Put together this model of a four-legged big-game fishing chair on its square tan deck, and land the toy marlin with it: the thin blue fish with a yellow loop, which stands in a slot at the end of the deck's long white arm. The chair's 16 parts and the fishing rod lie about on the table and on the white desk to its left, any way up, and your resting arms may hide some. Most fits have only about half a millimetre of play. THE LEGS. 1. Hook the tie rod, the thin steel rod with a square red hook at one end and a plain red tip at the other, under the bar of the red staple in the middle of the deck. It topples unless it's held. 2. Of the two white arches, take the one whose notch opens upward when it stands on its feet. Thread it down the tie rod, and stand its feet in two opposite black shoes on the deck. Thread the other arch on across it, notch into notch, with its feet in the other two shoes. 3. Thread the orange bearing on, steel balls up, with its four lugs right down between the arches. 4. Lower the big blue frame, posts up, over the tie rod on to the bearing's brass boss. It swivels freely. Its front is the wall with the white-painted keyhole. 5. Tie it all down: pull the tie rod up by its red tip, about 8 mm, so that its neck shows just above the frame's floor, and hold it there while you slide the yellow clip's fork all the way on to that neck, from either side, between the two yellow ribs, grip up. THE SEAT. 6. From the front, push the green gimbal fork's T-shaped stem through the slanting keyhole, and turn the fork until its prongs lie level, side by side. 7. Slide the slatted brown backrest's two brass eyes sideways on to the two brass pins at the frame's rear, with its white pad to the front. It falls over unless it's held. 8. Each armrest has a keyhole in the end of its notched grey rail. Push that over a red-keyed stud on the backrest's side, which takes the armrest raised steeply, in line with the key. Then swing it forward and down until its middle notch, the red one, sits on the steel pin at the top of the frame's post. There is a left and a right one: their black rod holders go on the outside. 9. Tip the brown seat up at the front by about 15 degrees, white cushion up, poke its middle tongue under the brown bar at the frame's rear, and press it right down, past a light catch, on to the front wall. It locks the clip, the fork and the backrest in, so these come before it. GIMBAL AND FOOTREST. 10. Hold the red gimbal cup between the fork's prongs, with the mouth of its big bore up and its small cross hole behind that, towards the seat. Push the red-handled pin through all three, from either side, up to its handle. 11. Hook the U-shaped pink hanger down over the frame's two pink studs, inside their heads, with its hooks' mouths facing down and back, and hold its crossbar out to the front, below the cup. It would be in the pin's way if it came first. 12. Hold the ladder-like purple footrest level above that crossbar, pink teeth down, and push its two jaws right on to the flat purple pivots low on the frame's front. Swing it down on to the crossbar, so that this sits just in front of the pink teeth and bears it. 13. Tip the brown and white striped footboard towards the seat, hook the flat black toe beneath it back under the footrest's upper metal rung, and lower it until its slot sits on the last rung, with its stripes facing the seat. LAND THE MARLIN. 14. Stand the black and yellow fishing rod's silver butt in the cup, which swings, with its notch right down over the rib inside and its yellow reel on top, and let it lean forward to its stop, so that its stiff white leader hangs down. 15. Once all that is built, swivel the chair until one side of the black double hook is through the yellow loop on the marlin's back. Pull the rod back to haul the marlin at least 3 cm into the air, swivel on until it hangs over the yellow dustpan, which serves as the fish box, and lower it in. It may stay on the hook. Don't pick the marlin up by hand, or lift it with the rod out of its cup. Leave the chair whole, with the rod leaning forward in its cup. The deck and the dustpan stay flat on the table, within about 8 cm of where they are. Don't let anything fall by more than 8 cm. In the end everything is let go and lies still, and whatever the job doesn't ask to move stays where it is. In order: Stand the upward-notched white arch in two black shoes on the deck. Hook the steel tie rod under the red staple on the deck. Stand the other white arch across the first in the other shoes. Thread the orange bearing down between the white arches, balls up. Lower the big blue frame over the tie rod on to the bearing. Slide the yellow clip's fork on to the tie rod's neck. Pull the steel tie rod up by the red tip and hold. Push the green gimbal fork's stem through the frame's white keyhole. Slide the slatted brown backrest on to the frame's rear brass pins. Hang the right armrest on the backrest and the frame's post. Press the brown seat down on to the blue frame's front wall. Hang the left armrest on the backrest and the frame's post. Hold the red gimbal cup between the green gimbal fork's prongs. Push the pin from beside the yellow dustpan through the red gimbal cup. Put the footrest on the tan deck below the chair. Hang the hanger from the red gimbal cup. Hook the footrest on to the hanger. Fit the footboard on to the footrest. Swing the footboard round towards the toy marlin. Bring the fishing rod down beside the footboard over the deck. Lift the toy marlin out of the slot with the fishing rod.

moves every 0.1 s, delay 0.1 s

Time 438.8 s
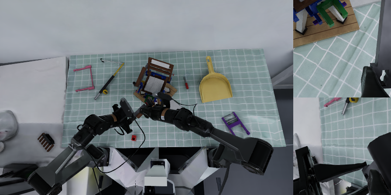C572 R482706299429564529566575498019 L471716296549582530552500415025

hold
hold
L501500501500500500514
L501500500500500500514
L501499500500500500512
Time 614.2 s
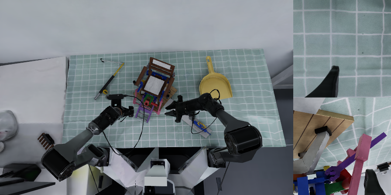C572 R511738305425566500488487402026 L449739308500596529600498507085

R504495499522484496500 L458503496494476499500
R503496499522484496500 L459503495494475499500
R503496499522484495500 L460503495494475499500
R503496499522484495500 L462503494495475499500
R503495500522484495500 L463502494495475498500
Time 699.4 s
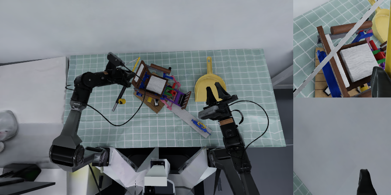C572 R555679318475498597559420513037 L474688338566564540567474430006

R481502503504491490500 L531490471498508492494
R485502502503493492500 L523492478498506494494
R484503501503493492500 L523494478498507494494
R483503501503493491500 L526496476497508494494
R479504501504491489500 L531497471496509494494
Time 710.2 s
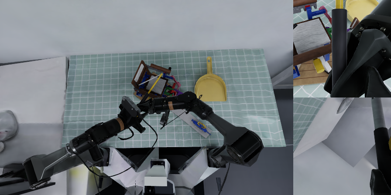C572 R476697301403526499480422440015 L487691296563562548565492425019

L501497504
L501497503
L501497503
L500497502
L500497502
L500498501
L501498501
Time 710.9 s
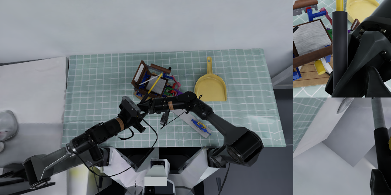C572 R476697301403526499480423440015 L487691297563561548565493424019

L501498501
L500498501
L500498501
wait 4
L494493495
L488487490
L483484486
L479483482
R500501503 L472491492500496500500
R500501503 L468498503500492498500
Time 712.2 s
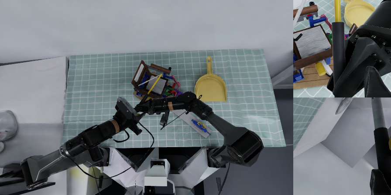C572 R476697300403525498481422440015 L483683294564558550565494424019

R501501502 L462503514502488497500
R501501502 L459508519503486497500
R500501502 L466510516502488498500
R502499509500505500490 L467511517502488498500
R503496516500508501490 L466513519502486499500
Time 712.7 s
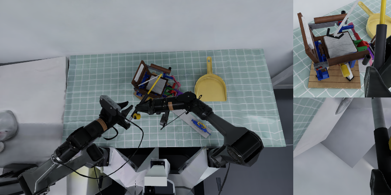C572 R476697300403525498481422440015 L469681302557550565577495436019

R504495518500509501490 L470513516502488499500
R507493524500513502490 L470515517501487500500
R511491530500517502490 L469518519501486501500
R511491531500517502490 L471518518500487501500
R514493532499518502490 L471520519499487501500
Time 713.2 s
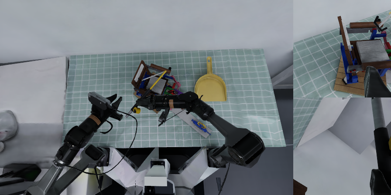C572 R477695308403523511474422443015 L458683311545546577587498451019

R517493532499518502490 L470521520497486501500
R518494530499518501490 L471522519497487501500
R522494533498520501490 L472525519495488502500
R526495536497522501490 L473527519494488502500
R521497528498517501490 L482523511495492501500
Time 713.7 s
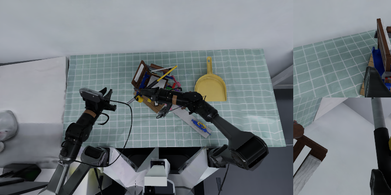C572 R483692319408521533464420453015 L446687321529545585595501468019

R525498528497518501490 L491518504495496500500
R529498529496520501490 L497515498496498500500
R524499523497516501490 L500514497496499500500
R528500523496518501490 L500513496496499499500
R532501524495520501490 L500513496495500499500
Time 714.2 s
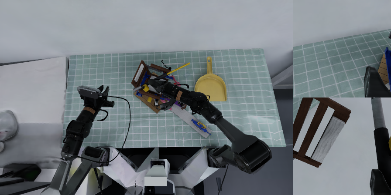C572 R493690331419522554456416467015 L442689324523546586596502473019

R527501519496516500490 L501511496496500499500
R531503519495517500490 L501507497
R536505519493518500490 L499506498
R543508520491522500490 L499503498
R546510519489523501490
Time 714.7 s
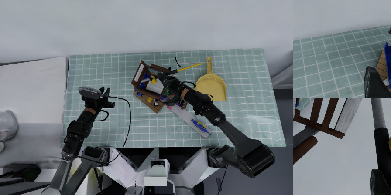C572 R505691338435526571450414486015 L443692323523549584596500473019

R547513514488523502490
R547515511487523502490
R547517506486523502490
R546518503485522502490
R545521498484521502490
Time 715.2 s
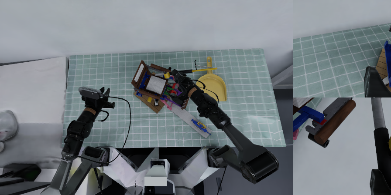C572 R521696342455537582452413513015 L442692323523549584596500473019

R544522494484520502490
R541525489483519502490
R539526486482518502490
R536527482482517502490
R533528478481517503490
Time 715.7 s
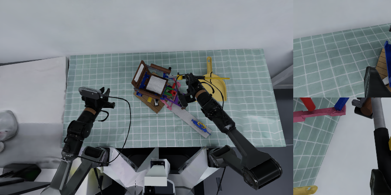C572 R538706338478556580466419547015 L442692323523549584596500473019

R529528474481516503490
R525528473481515504490
R518520479486511503490
R514518481488509503490
R511516482489508502490
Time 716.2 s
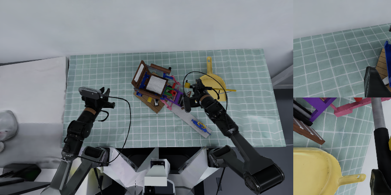C572 R545714330487571569478430568015 L442692323523549584596500473019

R510516483489507502490
R509514484491507502490
R505512487493505502490
R503511491494504501490
R500510493495503500490
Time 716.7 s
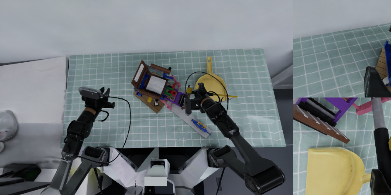C572 R548719324490579561487438578015 L442692323523549584596500473019

R499510493496503500490
R498512493496502500490
R499513494495502499490
R501511495496501498490
R502509497497500498490
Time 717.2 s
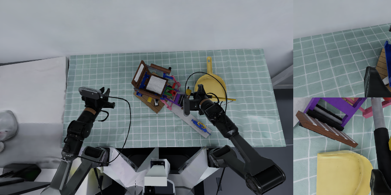C572 R546721322490580558492441580015 L442692323523549584596500473019

R503507498498500498490
R503507498498499497490
R502506498498499497490
R502506498498499497490
R502505499
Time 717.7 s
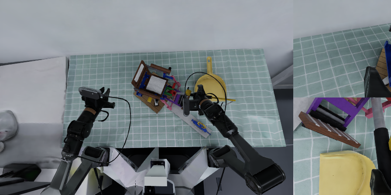C572 R546722322490581557492442581015 L442692323523549584596500473019

R502504499
R501502500
hold
hold
hold
